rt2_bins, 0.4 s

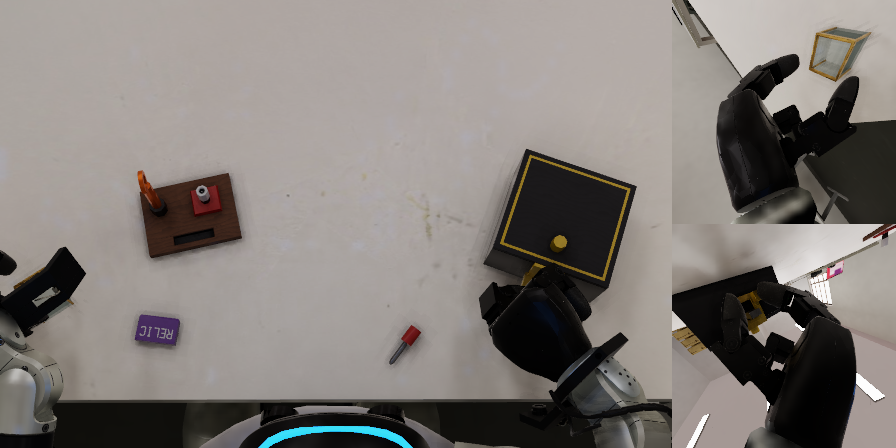R 212 -233 33, 66 -31 -68, 43 90 0, 23, tips 5 70 130, 3 102 127, -40 44 61. L 223 333 58, 15 -20 -97, -82 -57 -1, 57, tips -6 -52 133, -7 -119 135, -41 -42 56. Camera 0 -15 874, 34 0 -94, -2 -100 -1

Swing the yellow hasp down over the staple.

0 123 131 133 127 129 128 202 128 128 128 128 128 128 128 128 128 128 128 128 128 128 128 109 128 128 128 128 128 128 128 128 128
